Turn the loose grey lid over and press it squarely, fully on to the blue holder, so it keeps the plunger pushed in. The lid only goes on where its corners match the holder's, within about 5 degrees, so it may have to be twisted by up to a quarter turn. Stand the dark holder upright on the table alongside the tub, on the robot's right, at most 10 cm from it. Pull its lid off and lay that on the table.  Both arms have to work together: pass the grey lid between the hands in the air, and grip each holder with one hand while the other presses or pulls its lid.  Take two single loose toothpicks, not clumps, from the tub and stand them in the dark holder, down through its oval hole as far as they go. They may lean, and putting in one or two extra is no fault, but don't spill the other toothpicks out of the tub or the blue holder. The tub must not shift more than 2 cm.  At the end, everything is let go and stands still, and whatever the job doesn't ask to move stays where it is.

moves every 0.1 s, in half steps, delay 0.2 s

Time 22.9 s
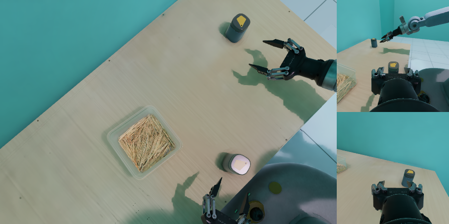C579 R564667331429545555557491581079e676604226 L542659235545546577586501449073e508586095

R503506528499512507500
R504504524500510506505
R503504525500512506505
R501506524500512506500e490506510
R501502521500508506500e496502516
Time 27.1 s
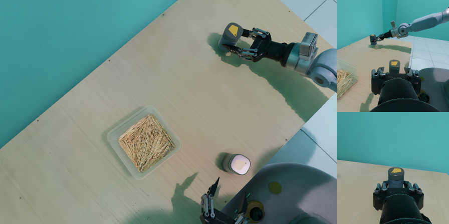C579 R543675340418538543547501588054e660610246 L539661238539552576590497456073e509587096

R461494449500470500490 L473496546484474501500
R471494464503478500490 L484484544492482500500
R469494463501476501490 L485486542489482500500
R462498447500468500490 L471494548484474501500
R469494466501478501490 L484482547492482500500
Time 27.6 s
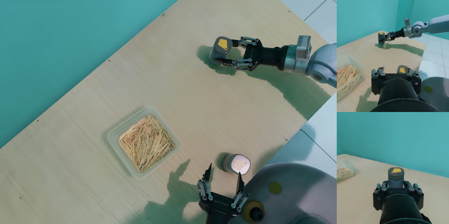C579 R535674329411538524526501597054e659609252 L534661246525561575596493474073e511594102

R471494464501478501490 L481488541490482501500
R465500447500468500490 L471492548484476501500
R469496463501476501490 L484486544490482498500e464506555
R469496466501478501490 L480488542490484501500
R465502447500470500490 L471496545483478503500
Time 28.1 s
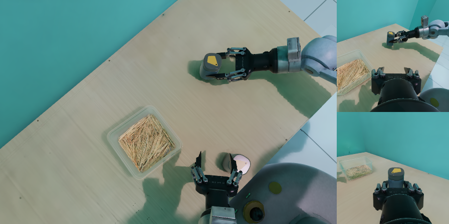C579 R526673318407537502503501600054e655608258 L529658257512569571599490493073e511600115

R469498463500476500490 L476494541489484506500e430470580
R471498467503478500490 L477490542489484506500
R465502450503470500490 L476500544483476503500
R469500460501476501490 L480490545490484504500
R468500462499476501490 L476494541489482503500e481490578
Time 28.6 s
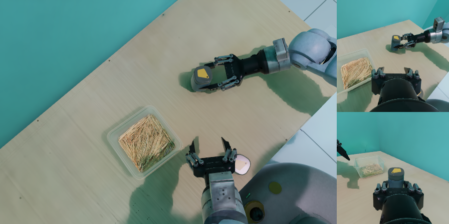C579 R519675305410538480478500598054e648607265 L524657267498579561598491515073e497596133

R467504449500470500490 L469500542483476500500e488492593
R468500462501478501490 L477490545489482503500
R472502469501482501490 L474492539489482503500
R479508467500480500490 L476498535487480501500e496484576
R473504467499480501490 L476494541490482501500e487470578
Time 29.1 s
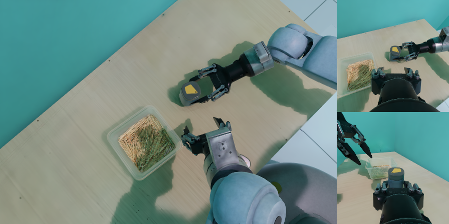C579 R512676294416538462458500591054e636607270 L519657275489586550595494531073e495595153

R482502484500488500490 L477496525493488504500
R493510496 L483498520493490501500
R499516499 L487500518492490500500e487468547
R499516499 L483494522494490503500e480458551
R496512499 L480494520494492506500
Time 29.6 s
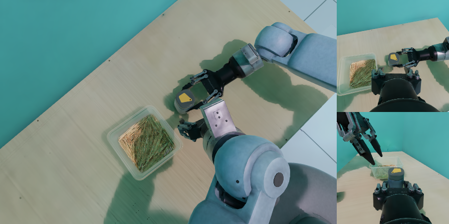C579 R509678290420538454450500587054e629607272 L516656282485590542590495543073e495591166

R497508500 L489498514494492503500
R497508497 L490498515496492501500e487466535
R497510500500498500490 L487498515496492501500e481454538
R497508500 L483494514497494503500
R499506501 L491498508
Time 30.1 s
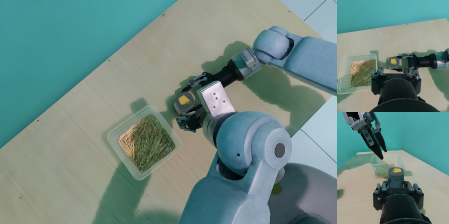C579 R509681289420538453450501586054e627607272 L514656285481591536587499549073e492584175

R501504499 L494500503e494486508
R501504499 L497500503e493486507
R501504499 L496498501
R501504499
R501504499
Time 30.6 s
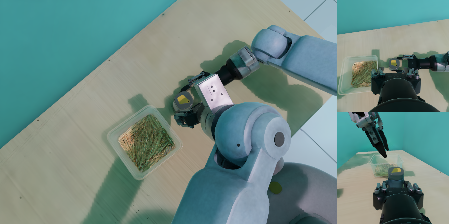C579 R508681290420537453449500586054e625607272 L513656286480591535587500550073e491580178

R501504499
R501504499
R501504499
R501504499
R501504499
R501504499
R501504499
R501504499 L497522508
R503504497 L493544518
R503504497 L490556518e507492524
R501504499 L491558517497502500500e505488526
R501502499 L486554520
R501502499 L486554520
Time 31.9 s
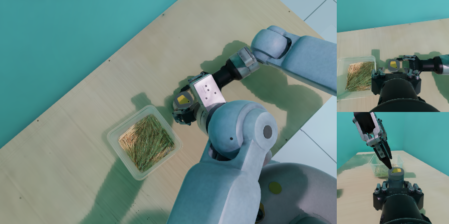C579 R508681290420537453449500586054e625607272 L511665290481591536587499550073e492580181

R501504499 L493536510499500501460
R501504499 L499516499499500501460
R501502499 L503502500500502500467
R504502499 L500502500500500500478
R504504499 L500502500500500500478
